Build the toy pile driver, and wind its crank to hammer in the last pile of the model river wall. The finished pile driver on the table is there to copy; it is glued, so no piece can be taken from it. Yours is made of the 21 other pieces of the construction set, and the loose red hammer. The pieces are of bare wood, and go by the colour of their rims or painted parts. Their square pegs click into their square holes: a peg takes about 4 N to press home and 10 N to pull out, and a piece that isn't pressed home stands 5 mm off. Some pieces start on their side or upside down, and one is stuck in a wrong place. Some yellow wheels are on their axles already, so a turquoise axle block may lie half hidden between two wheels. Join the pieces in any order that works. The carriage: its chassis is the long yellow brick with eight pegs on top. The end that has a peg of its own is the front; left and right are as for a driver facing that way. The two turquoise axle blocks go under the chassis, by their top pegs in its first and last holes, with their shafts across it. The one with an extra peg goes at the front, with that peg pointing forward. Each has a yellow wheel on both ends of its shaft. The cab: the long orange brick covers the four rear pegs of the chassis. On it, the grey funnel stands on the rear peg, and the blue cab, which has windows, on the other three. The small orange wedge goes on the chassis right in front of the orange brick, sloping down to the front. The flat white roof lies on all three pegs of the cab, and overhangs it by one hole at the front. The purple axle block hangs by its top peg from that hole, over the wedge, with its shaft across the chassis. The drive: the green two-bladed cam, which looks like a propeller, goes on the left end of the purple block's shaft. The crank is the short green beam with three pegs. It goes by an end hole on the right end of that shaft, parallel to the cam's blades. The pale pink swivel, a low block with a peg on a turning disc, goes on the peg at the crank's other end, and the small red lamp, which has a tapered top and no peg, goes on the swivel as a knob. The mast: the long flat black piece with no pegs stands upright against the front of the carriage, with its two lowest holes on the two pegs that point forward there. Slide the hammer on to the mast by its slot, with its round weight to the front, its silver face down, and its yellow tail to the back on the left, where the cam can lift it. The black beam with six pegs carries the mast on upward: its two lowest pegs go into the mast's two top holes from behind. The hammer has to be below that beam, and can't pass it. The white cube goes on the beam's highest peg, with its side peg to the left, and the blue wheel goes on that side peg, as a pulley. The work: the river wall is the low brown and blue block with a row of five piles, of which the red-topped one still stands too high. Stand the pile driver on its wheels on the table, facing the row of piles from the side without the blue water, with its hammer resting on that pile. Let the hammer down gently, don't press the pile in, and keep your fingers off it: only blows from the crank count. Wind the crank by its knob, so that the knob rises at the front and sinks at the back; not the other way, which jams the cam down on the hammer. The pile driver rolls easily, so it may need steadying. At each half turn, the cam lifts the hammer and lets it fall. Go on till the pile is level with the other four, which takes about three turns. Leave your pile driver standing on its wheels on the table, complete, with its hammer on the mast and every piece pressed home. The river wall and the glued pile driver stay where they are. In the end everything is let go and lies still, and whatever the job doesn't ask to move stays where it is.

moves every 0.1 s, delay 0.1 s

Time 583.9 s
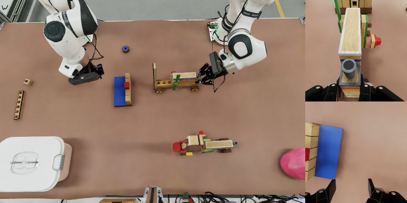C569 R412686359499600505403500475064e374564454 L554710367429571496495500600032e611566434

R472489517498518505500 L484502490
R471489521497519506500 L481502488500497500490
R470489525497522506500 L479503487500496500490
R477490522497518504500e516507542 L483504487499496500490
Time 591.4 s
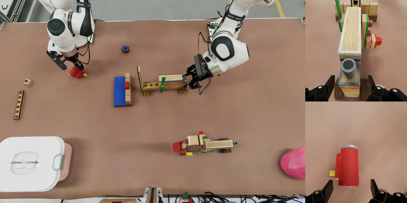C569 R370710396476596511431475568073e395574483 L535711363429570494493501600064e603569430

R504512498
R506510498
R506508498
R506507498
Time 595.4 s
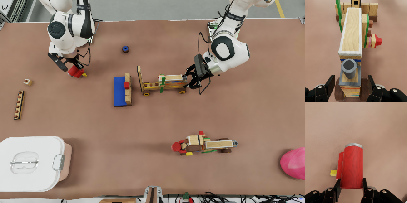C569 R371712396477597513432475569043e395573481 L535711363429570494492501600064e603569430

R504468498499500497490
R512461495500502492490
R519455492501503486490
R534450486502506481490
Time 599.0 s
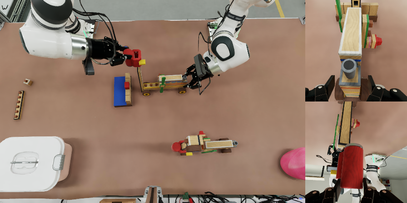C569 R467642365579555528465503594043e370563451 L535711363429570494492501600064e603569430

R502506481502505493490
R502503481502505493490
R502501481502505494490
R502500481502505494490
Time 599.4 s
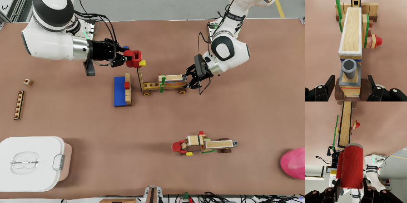C569 R467644365579554528465502594043e370563449 L535711363429570494492501600064e603569430

R502500481502505494490
R502500481502505494490
R501500484502504494490
R500500488501502495490
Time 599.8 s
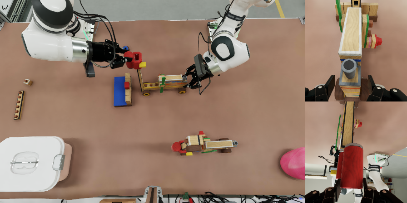C569 R467644363581552526469503595043e369563448 L535711363429570494492501600064e603569430

R499499493501501497490
R499497496
R500495498
R500496500
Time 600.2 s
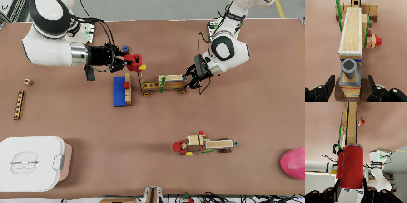C569 R467645360583549525470502595043e367564445 L535711363429570494492501600064e603569430

R500497502
R499499503
R499500504
R499501504
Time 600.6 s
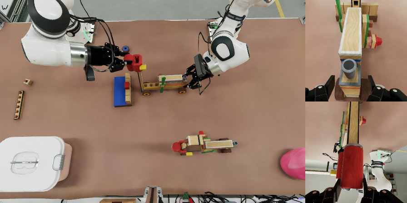C569 R467644360584549525469503595043e367564445 L535711363429570494492501600064e603569430

R499501504
R499501504
R499501504
R499501503
R498501503
R498502502
R498502501
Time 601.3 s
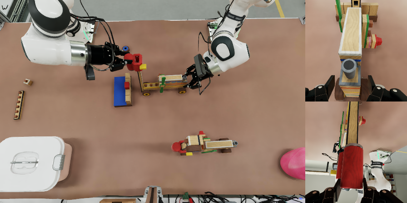C569 R467643361583550525469503595043e367564445 L535711363429570494492501600064e603569430

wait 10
R501503500
R501506500498499501490
R502509500
R502512500497499501490
R502513500497499501490
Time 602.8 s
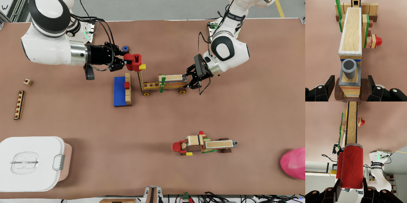C569 R467644361583550525470503595043e368564446 L535711363429570494492501600064e603569430

R502513499497499501490
R503512498497499501490
R503512498497499501490
R503512498497499501490
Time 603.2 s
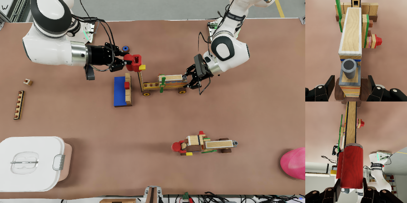C569 R467646361583551525470503595043e368564446 L535711363429570494492501600064e603569430

R503512498497498500490
R503513498498498500490
R504513498
R504514497
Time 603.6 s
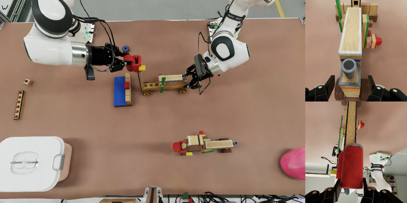C569 R466647361582551525470503595043e368564446 L535711363429570494492501600064e603569430

R504515497
R504516497497498500490
R504517498497498500490
R505515498498498500490
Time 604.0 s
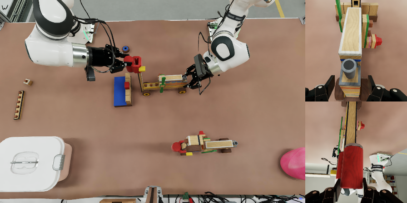C569 R466649361583551524470503595043e367564445 L535711363429570494492501600064e603569430

R505514498
R505513498
R505513498
R505513498
R505513498
R504513498
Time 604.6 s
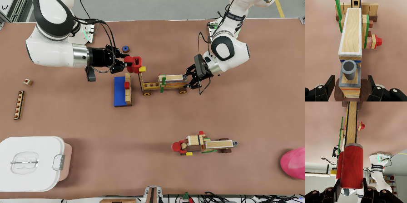C569 R467649361583550524470504595043e367564443 L535711363429570494492501600064e603569430

R502512499
R499508500
hold
R499494500
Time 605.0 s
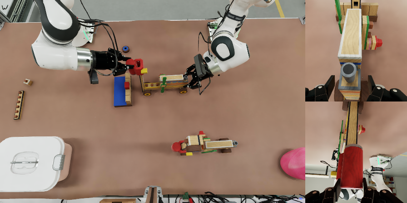C569 R468654361582551525469504595043e365565440 L535711363429570494492501600064e603569430

R499492500
R499491500
R499492501
R498494501
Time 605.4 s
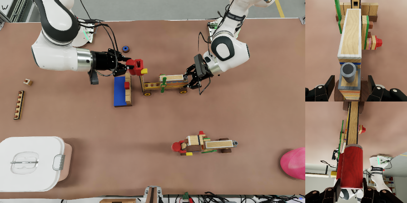C569 R468653360582551525468505595043e365565440 L535711363429570494492501600064e603569430

R498495502
R497497501
R497499501
R497500501
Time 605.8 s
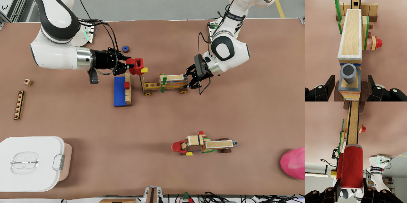C569 R468652361582551525468506595043e366565441 L535711363429570494492501600064e603569430

R498501500
R499502501
R499502501
R500502501
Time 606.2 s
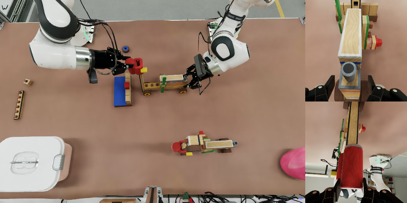C569 R467652361582551525468505595043e366565441 L535711363429570494492501600064e603569430

R500502501
hold
hold
hold
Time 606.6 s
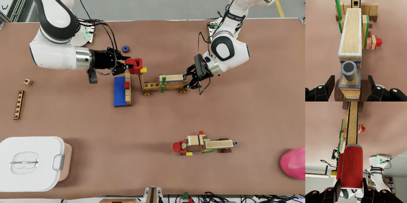C569 R467652361582551525468504595043e366565441 L535711363429570494492501600064e603569430

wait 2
R502500500499501502490
R503500500499501503490
R503502500498501505490
R504504500498501505490
R504510500498501505490
R503516500498500504490
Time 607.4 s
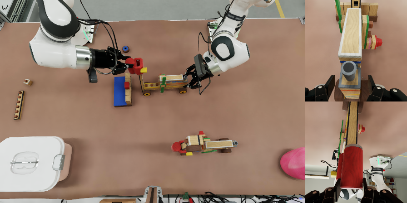C569 R468652361581553524469504595043e366564442 L535711363429570494492501600064e603569430

R502521500498500504490
R501524499498499503490
R502526499
R503527498
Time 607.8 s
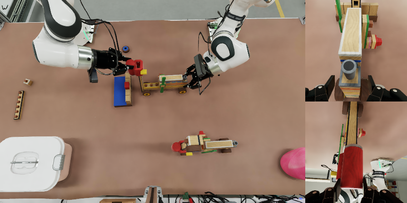C569 R467656361580556522471503596043e367564442 L535711363429570494492501600064e603569430

R505528498
R506528498499497499490
R506528498499497499490
R506528498499497499490
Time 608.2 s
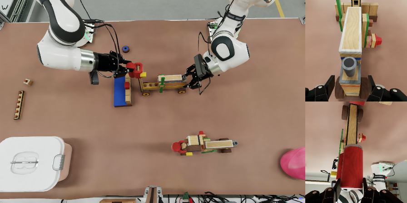C569 R467662361580557522472503596043e366565439 L535711363429570494492501600064e603569430

R506528498499497499490
R506529498499497499490
R506529498499497499490
R506529499499497499490
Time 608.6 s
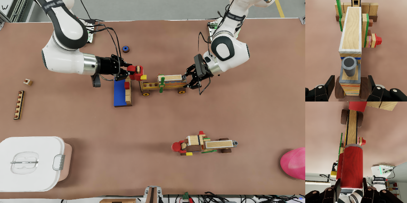C569 R467669361580556522472503596043e364567434 L535711363429570494492501600064e603569430

R506529499498497499490
R506529499498497499490
R506529499498497499490
R506529498499497499490
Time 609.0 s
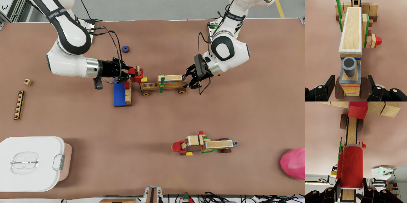C569 R467675361580556522472503596043e362569429 L535711363429570494492501600064e603569430

R505529498499497500490
R505530498499497500490
R506529498498497499490
R506529499498497499490
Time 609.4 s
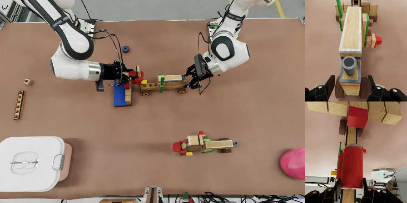C569 R467682361580556522472503596043e361571424 L535711363429570494492501600064e603569430

R506528499498497499490
R506526499498497500490
R507524499498497500490
R507518499498497500490
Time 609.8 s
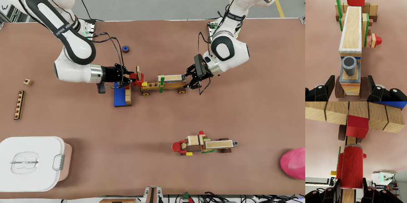C569 R466687361580556522472503596043e360573420 L535711363429570494492501600064e603569430

R507516499498497499490
R507515499499497499490
R507515499499497499490
R508514499498497500490
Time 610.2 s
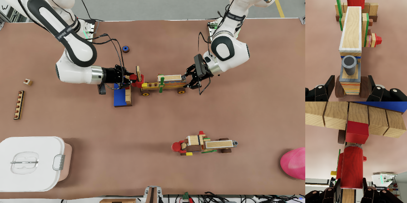C569 R466689361580556522472503596043e359574418 L535711363429570494492501600064e603569430

R508513499498497500490
R509512499498497500490
R508511499498497499490
R508511499498497499490
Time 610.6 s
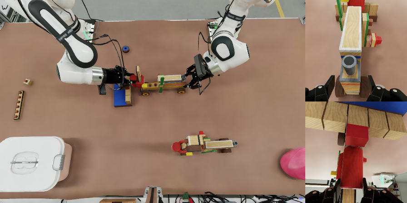C569 R466691361580556522472503596043e359575417 L535711363429570494492501600064e603569430

R508511499498497499490
R508511498499497499490
R508510498499497499490
R508509498498497499490e503509488
